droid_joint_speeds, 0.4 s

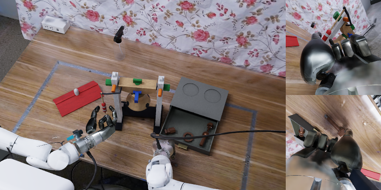R joints 10 -65 -116 -140 -17 -68 5, 431 -163 27, 0 7 -100, -100 3 0, 44, tips -2 -144 241, -1 -200 242, 9 -149 145, 31 -152 138, 49 -153 126. L joints 2 63 111 -135 154 -8 -54, 482 93 208, 92 35 17, 36 -93 0, 37, tips -35 148 227, -33 195 225, -17 159 128, 3 162 122, 21 171 111. Camera -113 -283 1311, 53 19 -83, 33 -94 0

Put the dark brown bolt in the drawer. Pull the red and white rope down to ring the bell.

[-0.05, 0.02, 0.02, 0.05, 0.01, 0.01, -0.04, 0.51, 0.000, 0.000, 0.000, 0.000, 0.000, 0.000, 0.000, 0.000, 0.000, 0.000, 0.000, 0.000, 0.000, 0.000, 0.000, 0.00, 0.00, 0.01, 0.00, 0.00, 0.00, 0.00, 0.58, 0.000, 0.000, 0.000, 0.000, 0.000, 0.000, 0.000, 0.000, 0.000, 0.000, 0.000, 0.000, 0.000, 0.000, 0.000]
